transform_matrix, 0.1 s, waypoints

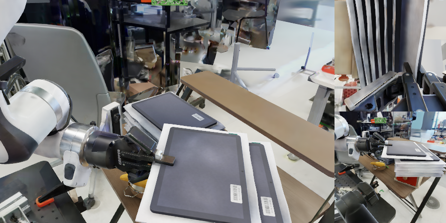R 486 -91 200, 61 -80 -2, 2 -1 100, 13. Camera 240 -432 572, 50 70 -51, 81 -58 0
matrix: 0.796 0.021 0.605 0.486 0.606 -0.007 -0.796 -0.091 -0.012 1.000 -0.019 0.200; gripper: 0.013

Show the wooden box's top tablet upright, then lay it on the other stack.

matrix: 0.749 -0.180 0.638 0.503 0.662 0.157 -0.733 -0.067 0.032 0.971 0.237 0.263; gripper: 0.000
